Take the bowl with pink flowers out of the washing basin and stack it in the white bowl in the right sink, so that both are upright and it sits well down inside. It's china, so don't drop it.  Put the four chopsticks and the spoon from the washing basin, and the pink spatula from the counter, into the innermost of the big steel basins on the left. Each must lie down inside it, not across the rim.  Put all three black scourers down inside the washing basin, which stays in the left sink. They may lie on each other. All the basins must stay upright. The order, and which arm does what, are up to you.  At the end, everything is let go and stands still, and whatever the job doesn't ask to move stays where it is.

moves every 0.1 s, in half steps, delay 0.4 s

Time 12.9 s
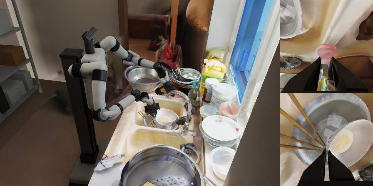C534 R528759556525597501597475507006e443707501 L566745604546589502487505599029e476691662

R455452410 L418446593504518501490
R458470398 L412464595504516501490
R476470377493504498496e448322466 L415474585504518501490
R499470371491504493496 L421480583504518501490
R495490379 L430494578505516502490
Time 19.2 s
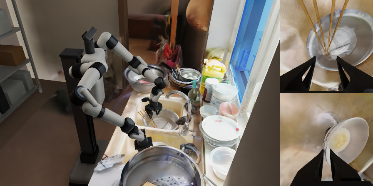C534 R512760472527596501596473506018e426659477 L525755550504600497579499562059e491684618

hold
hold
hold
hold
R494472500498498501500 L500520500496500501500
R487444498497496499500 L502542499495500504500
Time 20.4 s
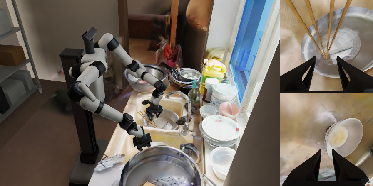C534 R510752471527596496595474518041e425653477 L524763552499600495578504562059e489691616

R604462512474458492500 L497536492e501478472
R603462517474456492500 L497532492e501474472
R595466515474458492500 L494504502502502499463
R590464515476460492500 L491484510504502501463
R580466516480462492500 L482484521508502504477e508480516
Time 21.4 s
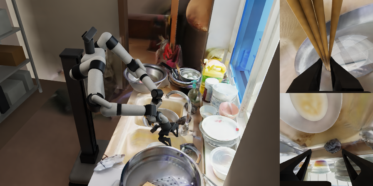C534 R550736473546586477550496587090e444672482 L520775553491599495578510562021e489686612

R505492507 L498500501502502499485
R503494501 L500500500502502499485
R503492501 L500500500502502499485
R503494501
R503496501
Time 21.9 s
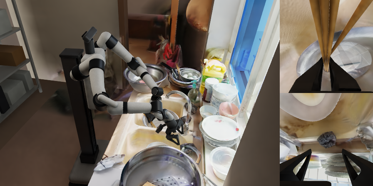C534 R558733475551583478538501592090e451674486 L518773557490599498577509563015e490684615

R500498500
hold
hold
hold
hold
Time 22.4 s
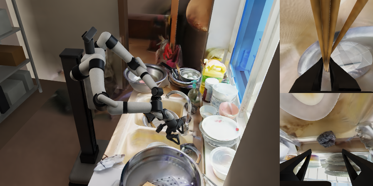C534 R558733475552583478538500593090e451674486 L518773557490599498578509562015e490683615

L501466502
L501432502
L506392500496496495490
L508374506495490491490
L516382545494484489490
L525394582495484487490
L527414613499484490490e480412613
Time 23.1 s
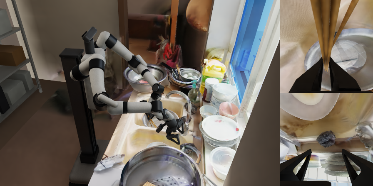C534 R558732475552583479538500593090e451674486 L517764556490599499578509562015e491678619

L527422618497484492490
L519424614494484494490
L517426613493484492490
L513432616493484492490
L510434617492484490490
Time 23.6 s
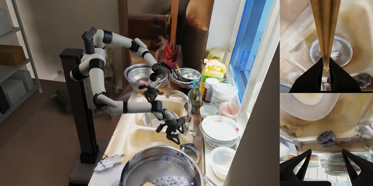C534 R558732475552583479538500593090e451674486 L520738572498600495572505569015e491657640

L502446625492484490490
L493454630495484491490
L485464632495482491490
L477474633494484494490
L473484633493484492490
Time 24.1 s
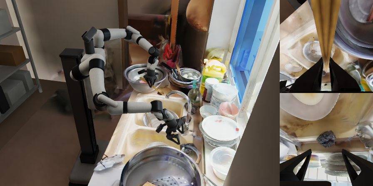C534 R558732475552583479538500593090e451674486 L522722601505599489563505577015e476644665

L470490631495484491490
L467518624493482492490
L472540618492480490490
L473586575493482492490
L482616532494482494490
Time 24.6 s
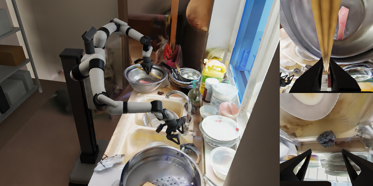C534 R558732475552583479538500593090e451674486 L517714633514598485554505584015e452636681

L494606500494488496490
L498582501497492497490
L504554501
L502542499
L499524498500500500514
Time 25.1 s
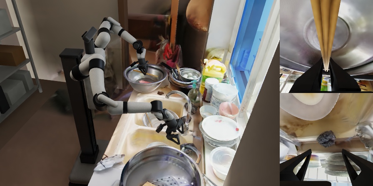C534 R558732475552583479538500593090e451674486 L513731652525595482541506591015e439634685

L499510498500500500513
L502502499500500500511
hold
hold
hold
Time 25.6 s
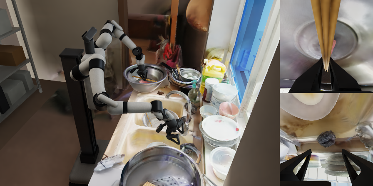C534 R558732475552583479538500593090e451674486 L513742652526595482539507592021e444639686

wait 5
L494468502
L491436505500502500500
L490398501504512501500
L488378491507522502500
L499394443508526499500
L507424406508524499500
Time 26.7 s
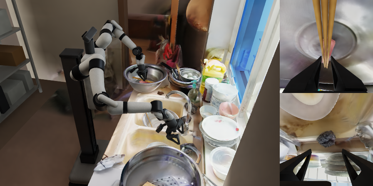C534 R558732475552583479538500593090e451674486 L512740653526595483539506592026e443638685

L507456370505524502500
L510468365505522502500
L512480364505524502500
L513490364505526502500
L515510368508524504500
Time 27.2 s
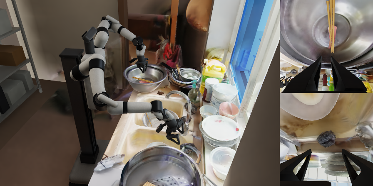C534 R558732475552583479538500593090e451674486 L511718643521597486554500584026e440632683

L510520367508524504500
L505538371506526504500
L503550376506526504500
L502562385506522506500
L494574388507522508500
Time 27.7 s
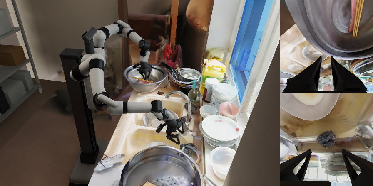C534 R558732475552583479538500593090e451674486 L515717610516598489568496573026e463639675

L496580391506524506500
L498582392508524504500
L498576403506520506500
L495566408506520504500
L494556422504516505500
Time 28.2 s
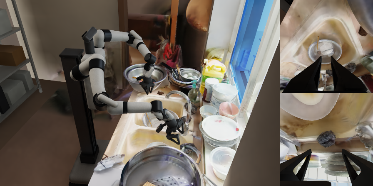C534 R558732475552583479538500593090e451674486 L517731582512599493581495559026e485652654

L495546425502514506500
L496538440501512504500
L493532451499510504500e498504441
L492514471499506504500e500486464
L503498490
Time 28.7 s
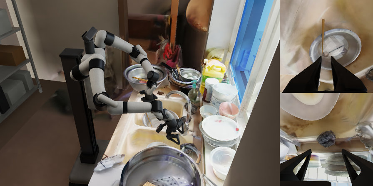C534 R558732475552583479538500593090e451674486 L519749561509600499589492545026e493669631

L505490496
L502494499
L502496499
L502496499
hold
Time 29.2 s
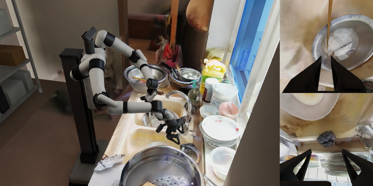C534 R558732475552583479538500593090e451674486 L518755554506600499592494540026e493672620

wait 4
L502530506
L502562512
L496586514
L491592516
L491570503e491520480
L492552496e494508477
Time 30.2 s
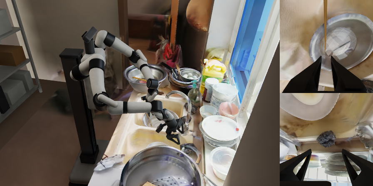C534 R558732475552583479538500593090e451674486 L520757554509600499592492539026e493673620

L495524493498500501474
L497506492498500501474
L494502496498500501487
L495502498500500500495
L496504499500500500496
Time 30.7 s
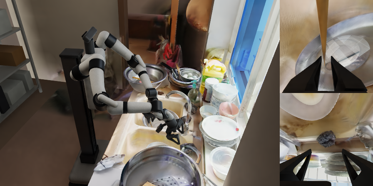C534 R558732475552583479538500593090e451674486 L520774557507600500591494540020e491680617

L497502499
hold
hold
hold
hold
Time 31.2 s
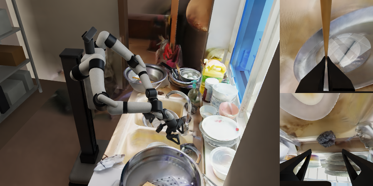C534 R558732475552583479538500593090e451674486 L520775557507600500591493540005e491679617

L499466498
L499432498
L506390504497494497496
L513370512495484491496
L512378553494480489496
L513392585493480487496
L516408611494478489496
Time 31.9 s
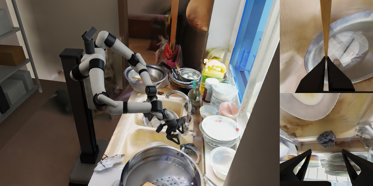C534 R558732475552583479538500593090e451674486 L518766555506600498591495541005e491675620

L513416621497480491496
L507422623495482493496
L507422621495480491496
L505430623493478492496
L504436626493478492496
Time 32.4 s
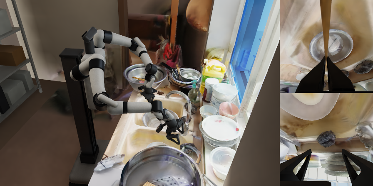C534 R558732475552583479538500593090e451674486 L519737570515599492583492556005e489657644

L504450632490478491496
L506462638492478488496
L504484643492476490496
L499502642490476491496
L496520639491478493496
